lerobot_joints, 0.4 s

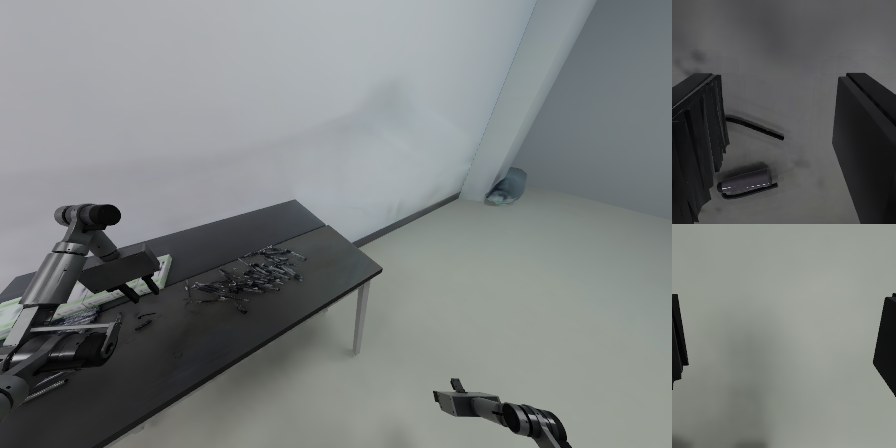R joints 118 -91 -59 -79 11 52 -9, 531 -389 -291, 34 3 -94, 0 -100 -3, 72. L joints 1 50 -100 -63 -20 123 -34, 704 622 62, -1 0 -100, 60 -80 -1, 40. Base. Camera 331 1 588, 82 0 -57, 0 -100 -1
{"right_j1.pos": 118.3, "right_j2.pos": -90.7, "right_j3.pos": -59.3, "right_j4.pos": -78.8, "right_j5.pos": 11.1, "right_j6.pos": 51.9, "right_j7.pos": -8.7, "right_grip.pos": 100, "left_j1.pos": 1.0, "left_j2.pos": 49.9, "left_j3.pos": -100.0, "left_j4.pos": -62.5, "left_j5.pos": -19.8, "left_j6.pos": 122.8, "left_j7.pos": -34.4, "left_grip.pos": 55, "forward.pos": 0.0, "left.pos": 0.0, "turn_left.pos": 0.0}

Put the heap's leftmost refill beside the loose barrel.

{"right_j1.pos": 118.3, "right_j2.pos": -90.7, "right_j3.pos": -59.3, "right_j4.pos": -78.7, "right_j5.pos": 11.1, "right_j6.pos": 51.9, "right_j7.pos": -8.7, "right_grip.pos": 100, "left_j1.pos": -7.8, "left_j2.pos": 57.0, "left_j3.pos": -93.3, "left_j4.pos": -53.9, "left_j5.pos": -16.6, "left_j6.pos": 119.0, "left_j7.pos": -40.8, "left_grip.pos": 56, "forward.pos": 0.0, "left.pos": 0.0, "turn_left.pos": -0.1}
